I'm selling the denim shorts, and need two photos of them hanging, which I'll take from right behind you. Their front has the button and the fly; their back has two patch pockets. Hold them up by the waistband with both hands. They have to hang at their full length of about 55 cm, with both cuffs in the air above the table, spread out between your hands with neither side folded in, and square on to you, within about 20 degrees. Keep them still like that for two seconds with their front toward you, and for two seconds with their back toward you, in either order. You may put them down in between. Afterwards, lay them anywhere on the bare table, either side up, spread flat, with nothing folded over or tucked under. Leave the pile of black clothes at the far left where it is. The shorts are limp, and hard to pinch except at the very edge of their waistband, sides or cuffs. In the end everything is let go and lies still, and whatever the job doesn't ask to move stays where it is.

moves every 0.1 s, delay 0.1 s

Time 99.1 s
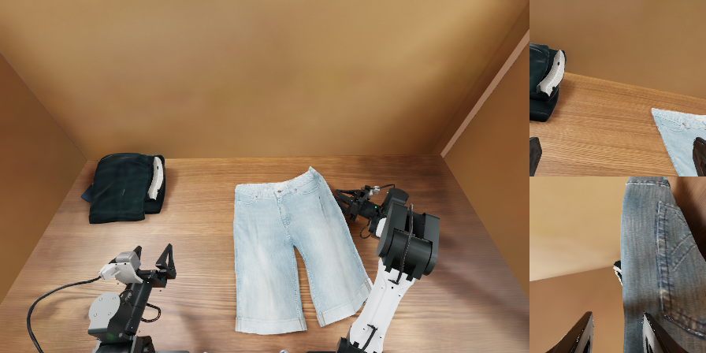C552 R554688376422511562495597478036 L419663321509504600597475492093

R523503497510496485505
R529502499515495479500
R524500501519495479500
R522505503521495479500
R518514501513495483500
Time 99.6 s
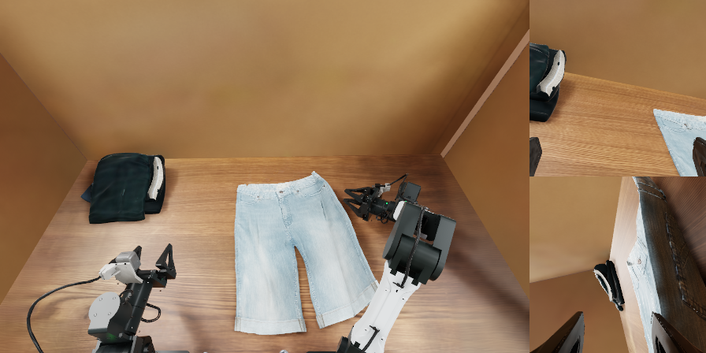C552 R564687376424524560514597480041 L419663321509504600597475492093

R517520499508496487500
R516525500506497490500
R513530498502498494500
R510530497500498497500
R508528497499499498500
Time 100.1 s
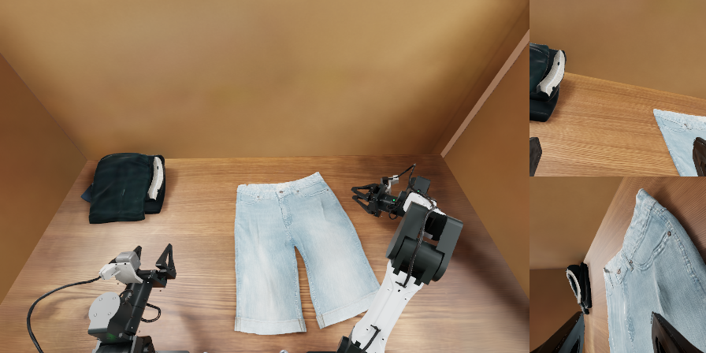C552 R570687376428534561533593488041 L419663321509504600597475492093

R508526497499499499500
R508525497497499500500
R507525497497499501500
R504525497497500503500
R501524496497500505500
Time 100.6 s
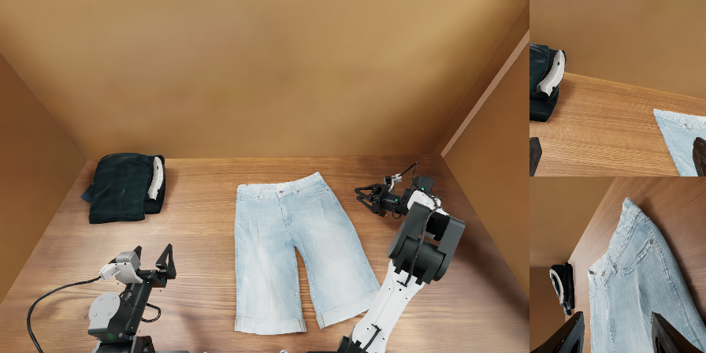C552 R573688376431539561542590490041 L419663321509504600597475492093

R499524496496500507500
R499523496496500507500
R499523496496500507500
R499523496496500507500
R498519496497499507500
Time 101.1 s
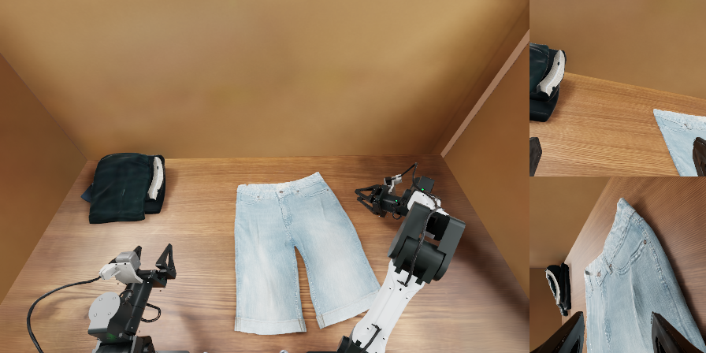C552 R574691376431540560541590488041 L419663321509504600597475492093

R497511497498499506500
R497502499500499504500
R498497500
R499498500
hold
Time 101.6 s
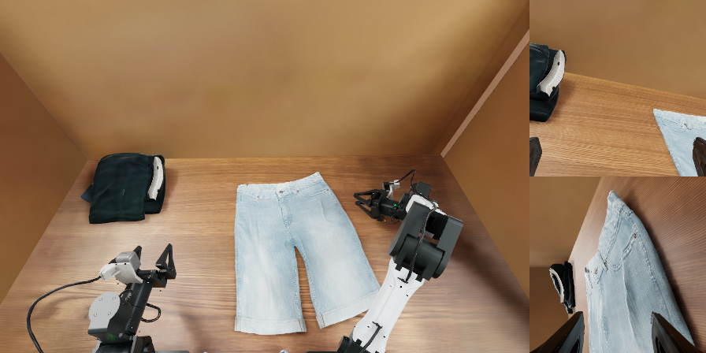C552 R573694376429537560537592487041 L419663321509504600597475492093

hold
hold
hold
R497500504502498495500 L506504512496500501494
R494500508503497491500 L513509524492500502494
